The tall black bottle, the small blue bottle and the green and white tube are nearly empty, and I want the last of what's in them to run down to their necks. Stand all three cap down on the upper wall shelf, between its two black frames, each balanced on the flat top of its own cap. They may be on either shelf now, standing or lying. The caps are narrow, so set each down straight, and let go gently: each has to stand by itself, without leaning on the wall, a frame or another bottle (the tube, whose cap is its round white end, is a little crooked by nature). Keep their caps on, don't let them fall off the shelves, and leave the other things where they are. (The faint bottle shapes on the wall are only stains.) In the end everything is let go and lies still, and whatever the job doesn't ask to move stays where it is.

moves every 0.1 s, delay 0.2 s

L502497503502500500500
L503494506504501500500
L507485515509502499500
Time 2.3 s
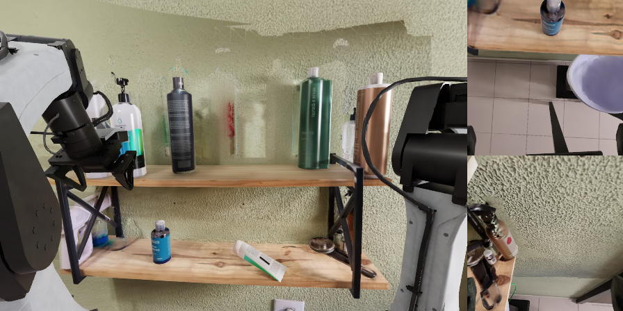C509 R624536385499556583600501500098 L432535357501589546600499500098

L511476524514503498500
L517466531519503497500
L521457535523504496500
L523453536524504494500
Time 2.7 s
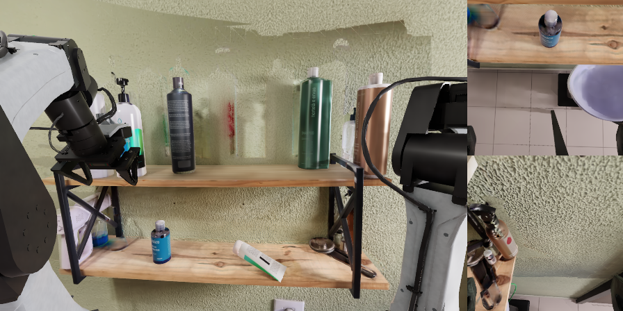C509 R624536385499556583600501500098 L433532361502585553600500496098

L523453535524504493500
L523452534523504493500
L524453534522505493500
L524451534523505493500
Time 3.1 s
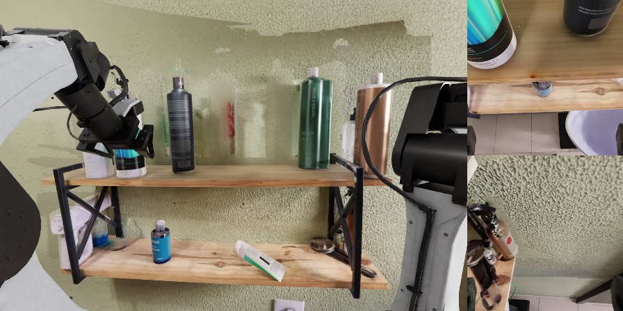C509 R624536385499556583600501500098 L439520374507568573600501490098

L524451533522505493500
L523452532521505493500
L523450530522504494500
L518458523518503495500
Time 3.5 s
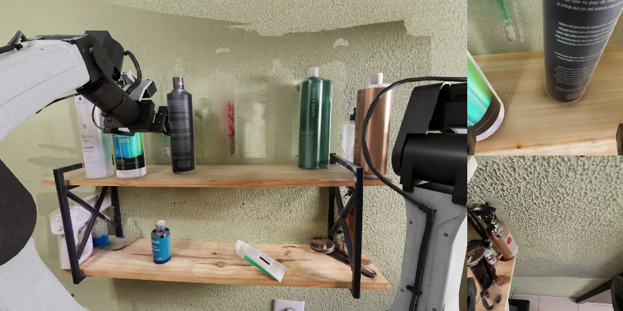C509 R624536385499556583600501500098 L446507388514548586599500484098

L513467516513502496500
L505477507508500497500
L502481502506499497500
L501483499505499498500
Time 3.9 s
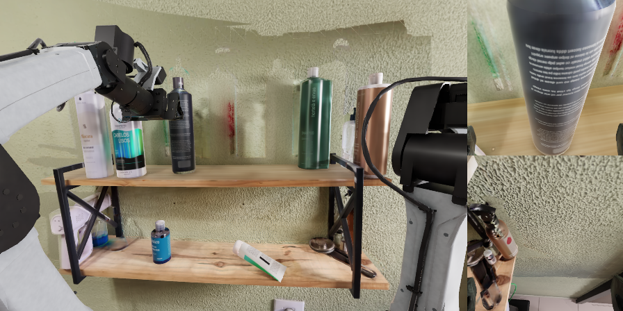C509 R624536385499556583600501500098 L452498397521533592598500478098

L501483498505499498500
L501484498505499498500
L501484498505499499500
L500487498504499499500
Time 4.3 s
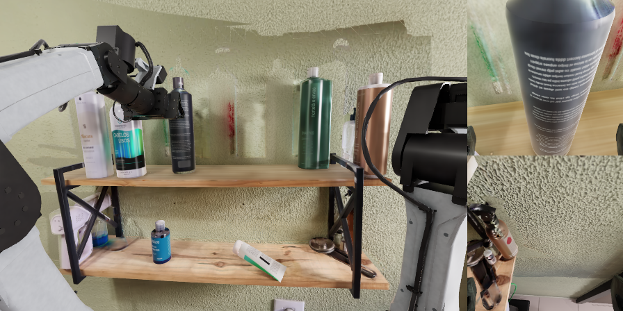C509 R624536385499556583600501500098 L452498398521532593598499478098

L500491498
L500496499
L500498499
L500498499
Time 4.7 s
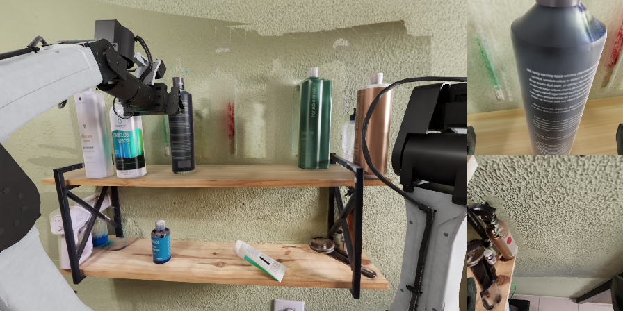C509 R624536385499556583600501500098 L452495398520528594598499479098

L500498499
L500498499
hold
hold
hold
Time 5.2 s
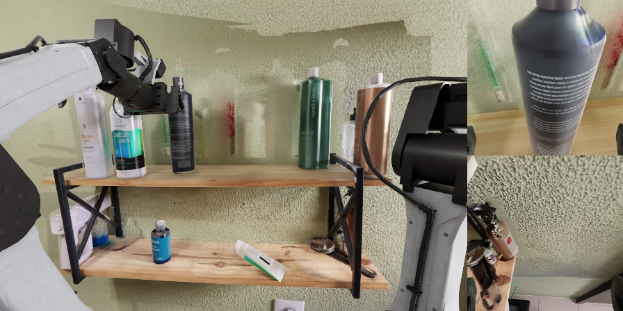C509 R624536385499556583600501500098 L452494397520528594598499479098

L506507509
L512513517
L510518517
L506527523494499500500
L503525527495499500500
L503524527495499501500
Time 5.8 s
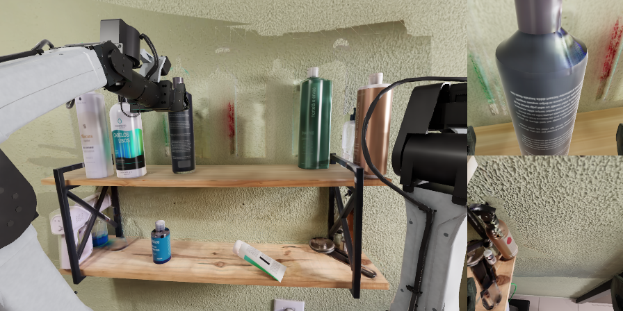C509 R624536385499556583600501500098 L456492400522522595598500478098

L503525524495499501500
L503522521496499501500
L502520518496500500500
L502522517495500500500
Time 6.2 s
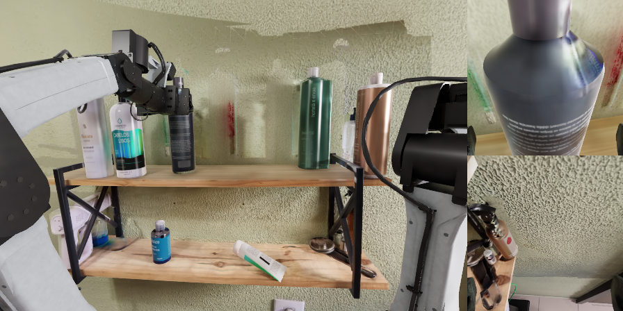C509 R624536385499556583600501500098 L457493406521521595598500478098

L502522515495500501500
L502521514495500501500
L503521515495500501500
L502520515496500501500
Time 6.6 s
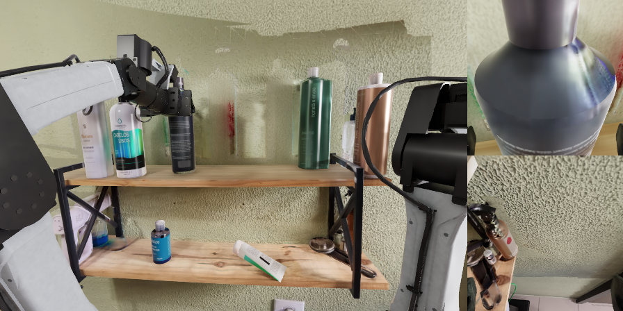C509 R624536385499556583600501500098 L457494409521521596598500479098

L502519513496500501500
L501519509495500501500
L501519508495500501500
L501519508495500501500
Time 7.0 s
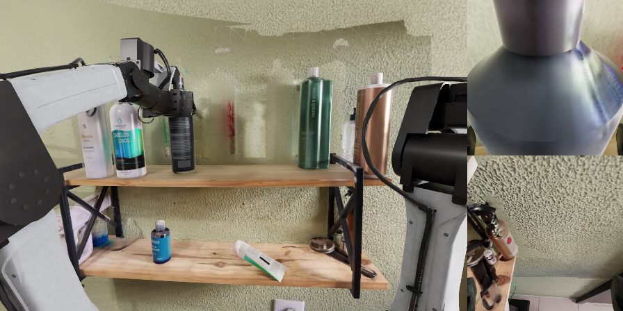C509 R624536385499556583600501500098 L458494412521520596598500478098

L501519507495500501500
L501519507495500501500
L500518507495500501500
L500513505497500500500
L500507502
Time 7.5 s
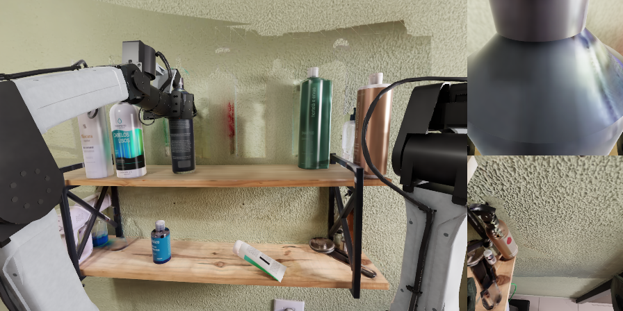C509 R624536385499556583600501500098 L458497413521522595598500478098

hold
L500497499
L500497499
L500497499
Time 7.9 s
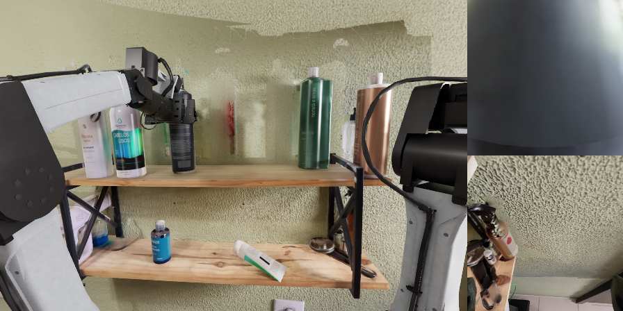C509 R624536385499556583600501500098 L458500414521525595598500479098

L500497499
L500498499
L500498499
L500498499
L500498499
L500498499
L500498499
L500498499
L500498499
L500498499
L500499499
hold
L499499499500500500460
L500499499500500500460
L500499499500500500479
L499499499500500500486
L499499499500500500486
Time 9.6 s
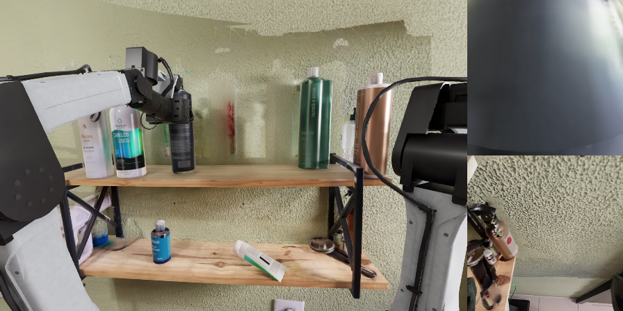C509 R624536385499556583600501500098 L458500414521524595598500478071

L499499499500500500486
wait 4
L500491498
L500484497
L500476497
L500468500503500500490
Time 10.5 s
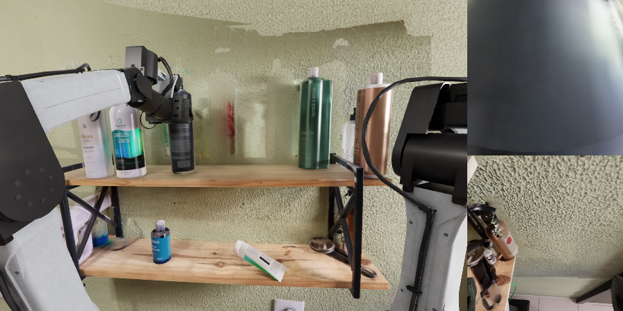C509 R624536385499556583600501500098 L458499413521526594598499478071

L500472502504500500490
L500480503505500500490
L501489503504500500490
L501492504
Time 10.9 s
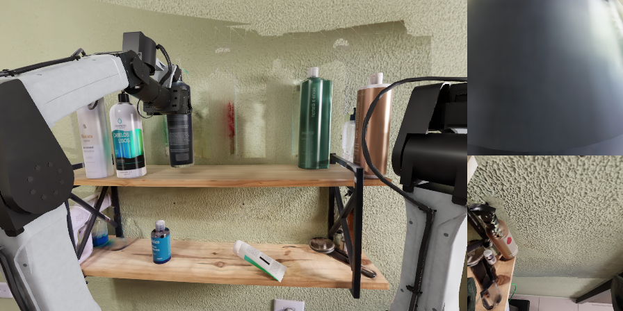C509 R624536385499556583600501500098 L458494412521527594598499478071

L500493504
L500493504
L500492503
L500492502
L500493500
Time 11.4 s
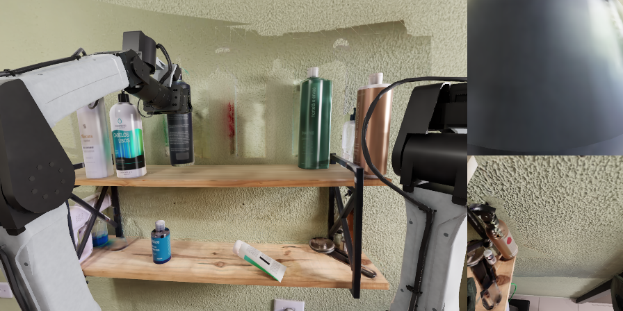C509 R624536385499556583600501500098 L458493412521526594598499478071

L500495499
hold
hold
hold
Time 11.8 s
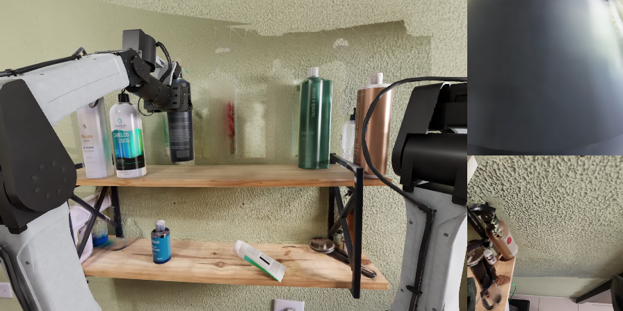C509 R624536385499556583600501500098 L458492413521525595598500478071

R497498498501500500500 L502498499499500499490
R494497496503500500500 L503497498499501497490
R484491491506501501500 L507496494497502491490
R473485487510501501500 L511499492494503486490
R464475482514502500500 L516499489492505481490
R461472480516502501500 L521497488492507478490
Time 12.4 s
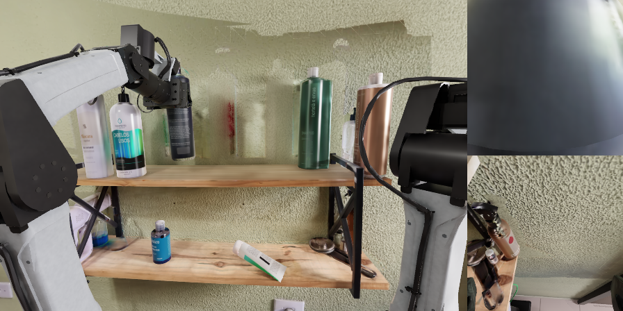C509 R622537384499554584600501500098 L458489412521523595598497479071

R469479484513501503500 L520500490493507481490
R468483486513501504500 L520501490492508481490
R466485487514501505500 L521503488490508480490
R469487488511500505500 L519502489491507483490
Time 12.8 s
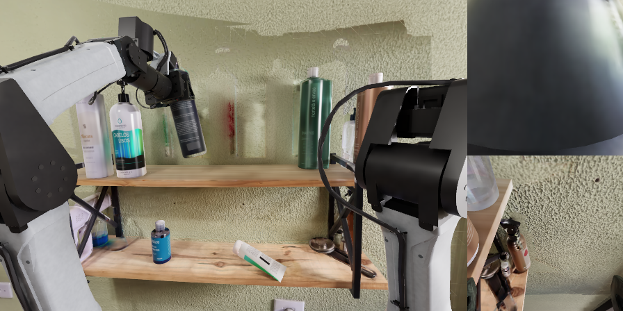C509 R612529378502542591600498499098 L461487409528523593595479476071

R466483490512500505500 L521502488490508481490
R465485492512500505500 L522504487489508480490
R469490493510500506500 L520505489490507483490
R465489495510499507500 L521506488489508482490
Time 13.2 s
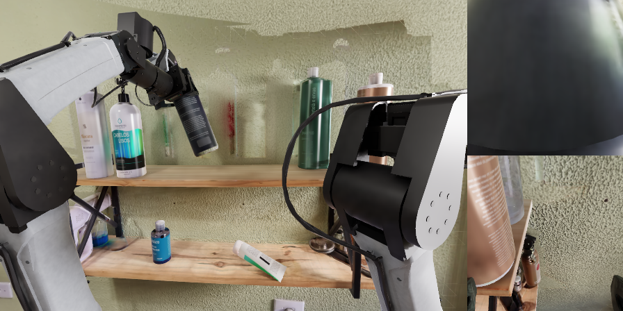C509 R602524375503529596600498498098 L466486406536524590589462474071

R463490497511498507500 L522506485487508480490
R468494498508498508500 L519506486489507483490
R466493500508497509500 L521506484487508482490
R464494502510497509500 L522507482486509481490
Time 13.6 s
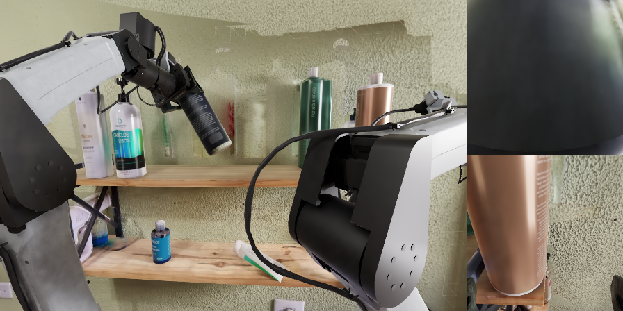C509 R592519373503517599600497498098 L470487404544524586580446474071

R460495502512497510500 L525508479484510479490
R461494500512498511500 L527508478482511478490
R477497499508501510500 L521509481485509483490
R482498499508501511500 L521509480484509483490
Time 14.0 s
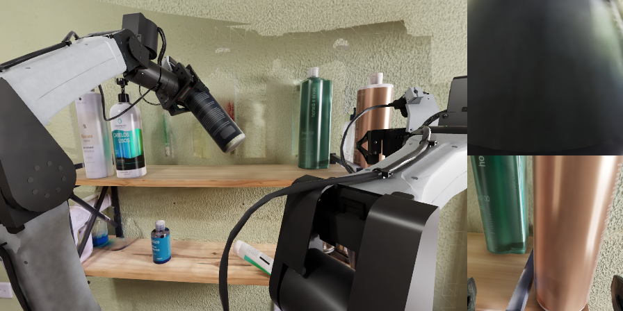C509 R577515373494502600600497506098 L476487401553525581569431476071

R481498500511500510500 L523510479483509482490
R473495498514498509500 L526512476480510481490
R475494496515498510500 L527514475477511480490
R480495496514499510500 L527516476475511481490
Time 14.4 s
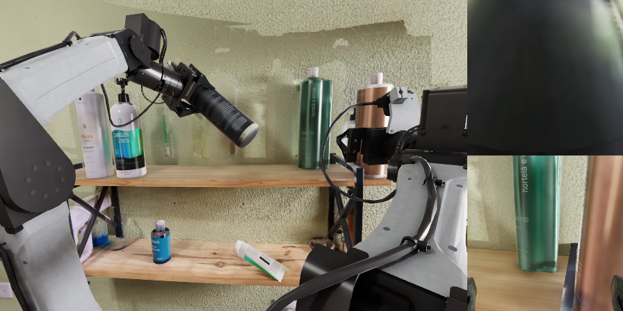C509 R566512371487489598599500513098 L481488398562525575555419481071

R483495496514500510500 L527517476474511482490
R485494495514500510500 L528517477473511482490
R488494494515500510500 L528516478473511483490
R489494493514500510500 L528517479471512484490
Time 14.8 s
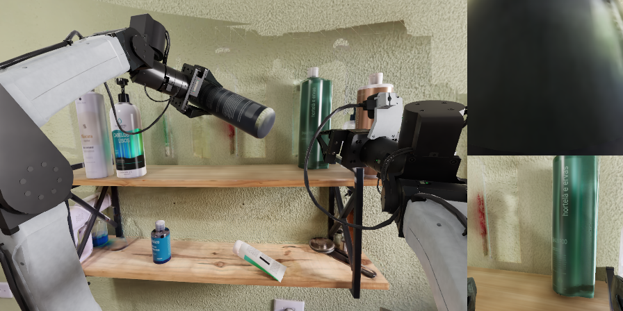C509 R554509369477471593597502524098 L488489392572526565539408493071

R489496493513499510500 L528518479470512485490
R489495491513499509500 L529517480470512485490
R489495491513500508500 L528513479471512486490
R488496490513500508500 L528512476471512487490
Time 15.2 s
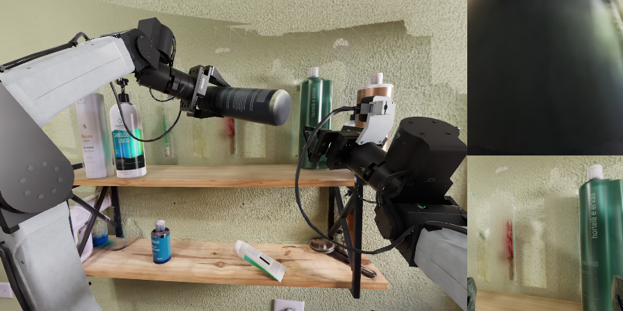C509 R546506365471453584594504535098 L495491387581527552525404511071

R488496490513500507500 L528513476470513488490
R489498491511501507500 L528512475470513489490
R487500493509500507500 L527512474469513490490
R485501494508500506500 L526511473469514490490
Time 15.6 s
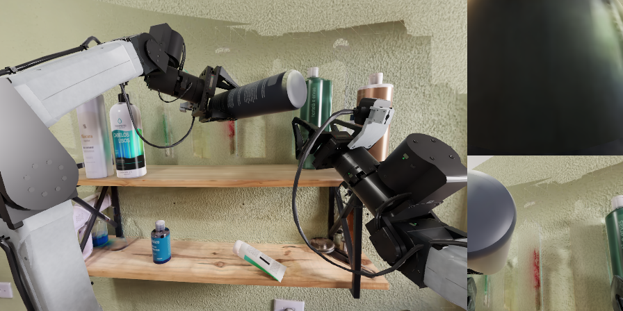C509 R538501358467435569589504546098 L502493383588527539516406531071

R485502496506501505500 L523509474471513491490
R490505500502504503500 L518508478476511493490
R492506501501505501500 L516508481478510495490
R495504499501504502500 L514510483480510496490
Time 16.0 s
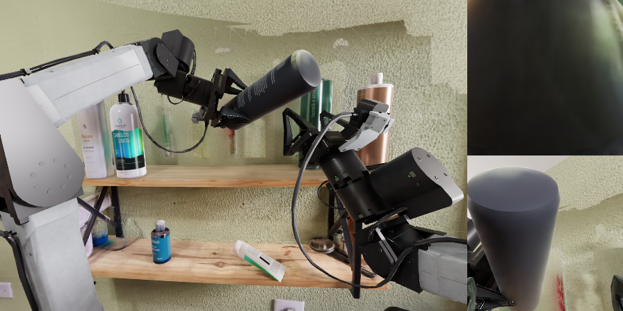C509 R532498352468424556584504554098 L509494377593526524511414550071

R494504499501503501500 L513510484481510497490
R493505501500503501500 L511509485483509497490
R494505501500503500500 L510508485484508497490
R496506503499503500500 L509507486487507498490
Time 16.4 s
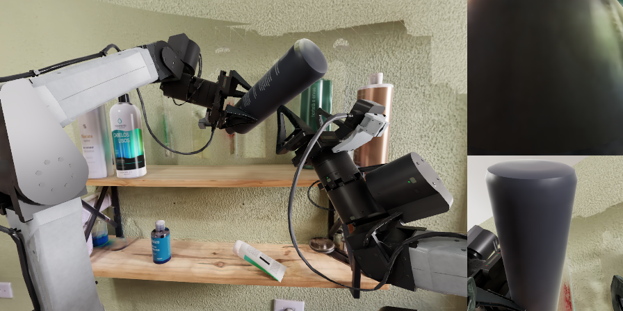C509 R529497349470420552583504555098 L512495375595525516511421560071

R497506502499503500500 L509507487487507498490
R495506501500502500500 L509508488487507498490
R493506500500501500500 L509508489487508498490
R494507502 L508509490488507498490
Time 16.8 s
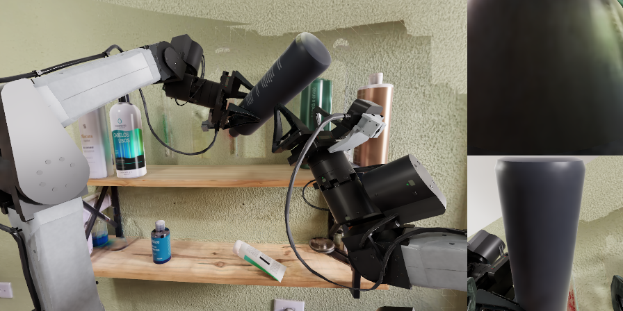C509 R528496348471418550583504556098 L514495373596525512512424564071

R497507503498502499500 L507509492489506499490
R500506504498503499500 L505509492491506499490
R501506503498502500500 L505510492491506500490
R501506503498502500500 L504510493491505500490
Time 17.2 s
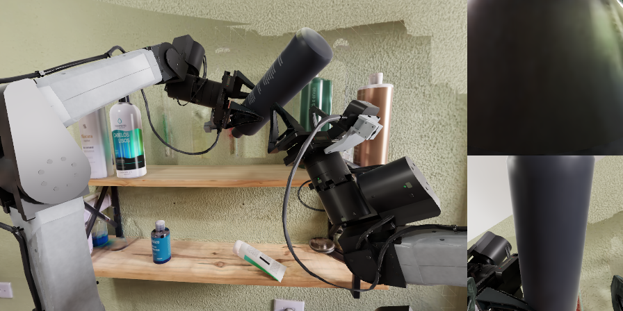C509 R526496347470418548582503557098 L515494372597523509511427567071

R501506504498502500500 L504510493492505500490
R501505503 L503510494493504500490
R500503502 L503509495494503501490
R500502501 L501506498496502501490
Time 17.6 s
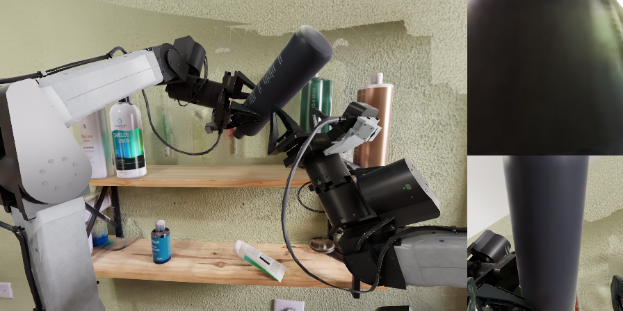C509 R526497348471418549583504556098 L516495371597523506513428569071

L501502499
hold
hold
hold
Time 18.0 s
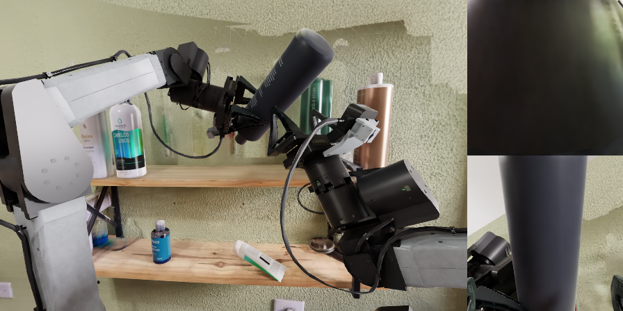C509 R526498348471418550584504555098 L516497370597524502515432572071

hold
R499486504
R498473508
R497462512
R498456511503500503500
R498461509503499503500
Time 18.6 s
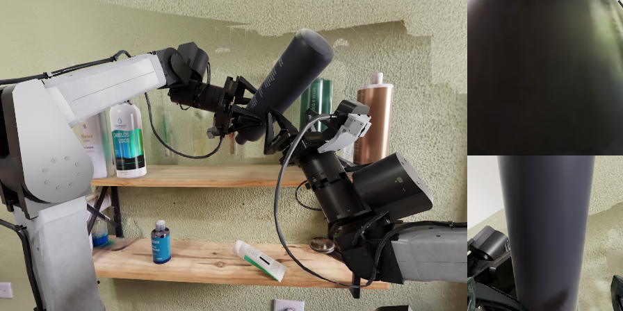C509 R524496351470421553584504554098 L516497370597524502515432572071

R497467508502498502500
R499475505502498502500
R500480503502498501500
R500485502
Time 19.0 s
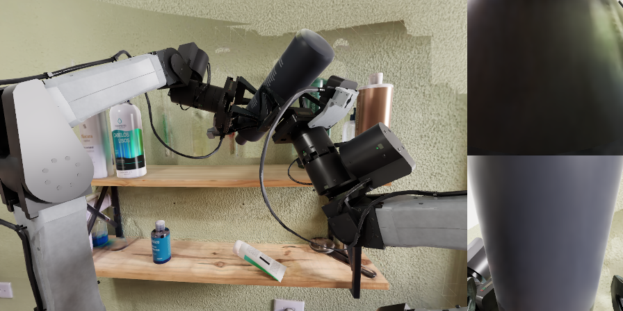C509 R522487355471420553584505553098 L516497370597524502515432572071

R502485499
R503485497503499502500
R505485496503499502500
R505485496503499502500
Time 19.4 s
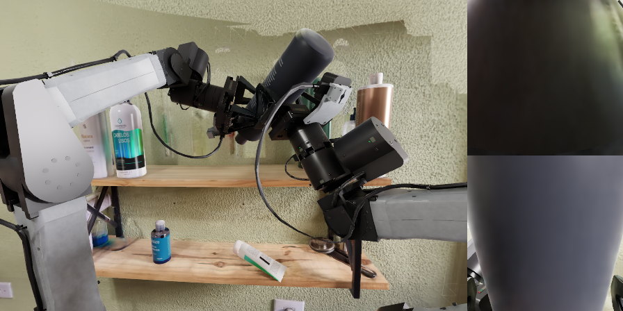C509 R521487357470421554584504554098 L516497370597524502515432572071

R505485496503499502500
R505485496503499502500
R504489496502499502500
R502494498
R502497499
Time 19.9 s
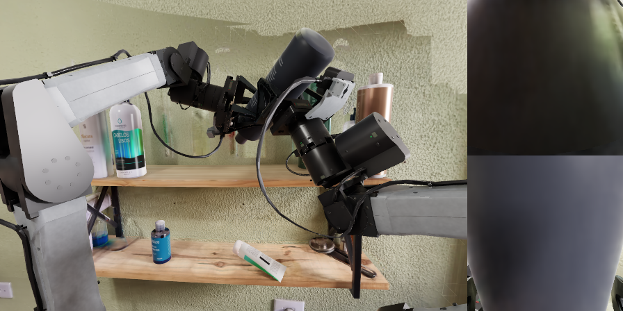C509 R522484357470420552584504554098 L516497370597523502515432572071

R502498499
R501499499
hold
R500499499500501500460
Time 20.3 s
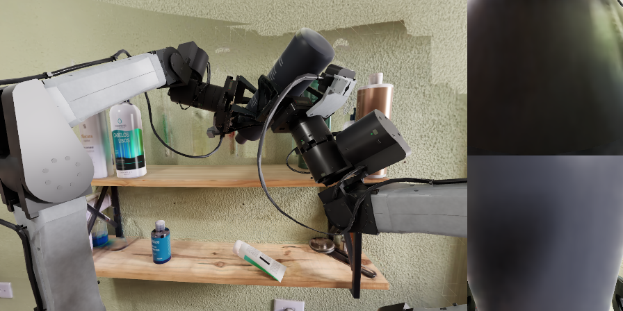C509 R522483356470420552584505555098 L516497370597523502515432572071

R500499499500501500460
R500500500500501500479
R500500500500500500486
R500500500500500500486
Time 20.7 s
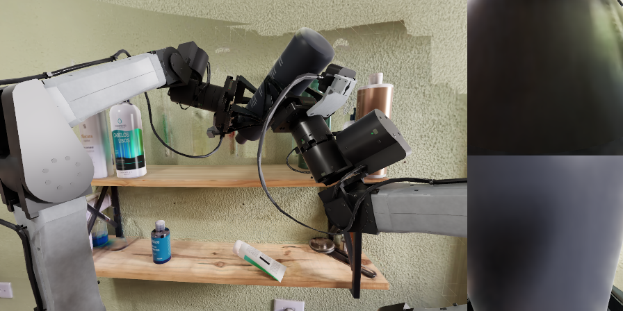C509 R522483357471420552584505554071 L516497370597523502515432572071

R500500499501500500486
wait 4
L499501500500499500524
L500501500500499500524
L499501500500499500516
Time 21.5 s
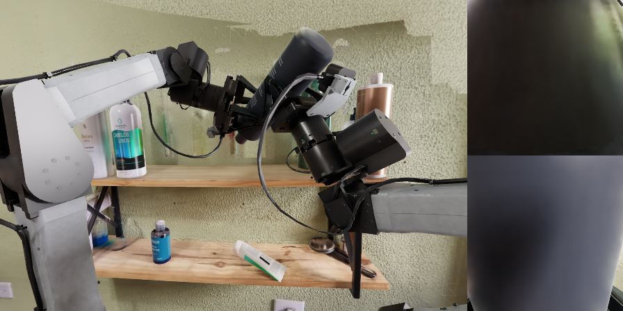C509 R522483357471420552584505554071 L516497370597523502515432572074

L499502500
L499502500
L499502500
L495501500
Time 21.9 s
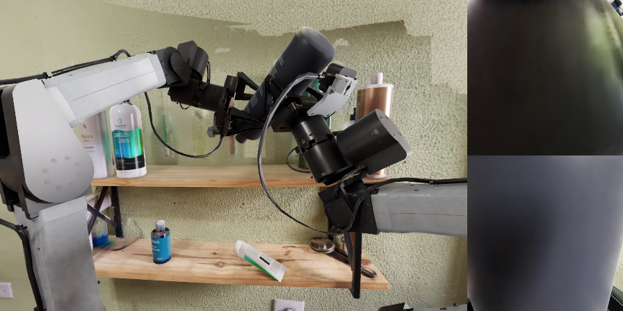C509 R522483356471419552584505554071 L516496370597523502515431571093

L490500500
L479497500
L469492500499501500500
L462489499505501500500
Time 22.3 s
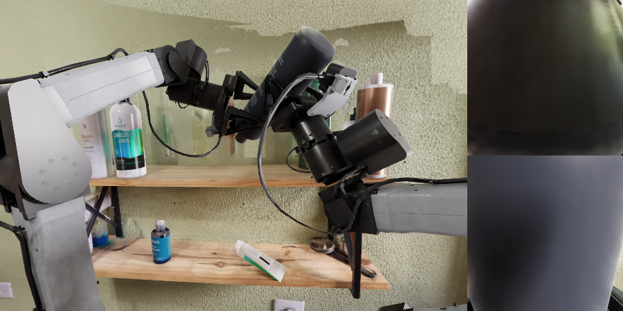C509 R522483356471419551584504555071 L514496370597524503515433573093

L462493500509501500500
L472499504510501500500
R499500504498501499490 L473507507513500504500
R499499507496502499490 L470515506514498508500
